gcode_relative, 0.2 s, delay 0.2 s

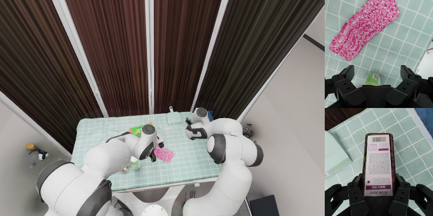R 669 -280 84, 33 -1 -94, -34 -94 -10, 55. L 375 51 148, 1 2 -100, -87 -48 -2, 85. Camera -50 -20 1161, 64 0 -77, 2 -100 2

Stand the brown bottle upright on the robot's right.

T1 G91 G1 X-9.6 Y0.0 Z6.3 A2.8 B4.6 C-1.0 S14.7
T2 G91 G1 X9.4 Y-24.9 Z-11.9 A0.3 B-0.5 C4.3 S84.5
